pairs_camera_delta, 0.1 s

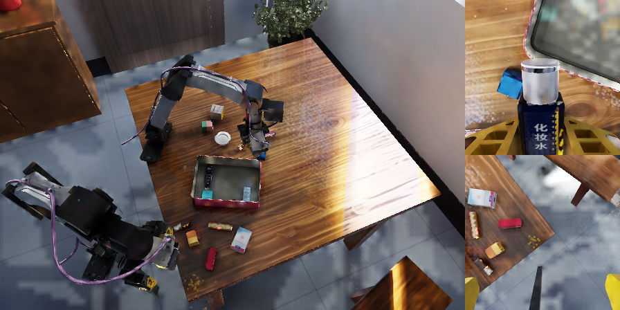R -173 251 760, 45 57 69, -25 82 -51, 93. L 77 -39 1194, 3 64 76, -96 23 -15, 26. Camera 1084, -1 -54 -84

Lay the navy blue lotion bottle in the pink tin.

R: position x=+0 y=+0 z=+0 | L: position x=-16 y=+56 z=-38 rotation rx=-1.4 ry=+10.1 rz=+15.3 grip=-5
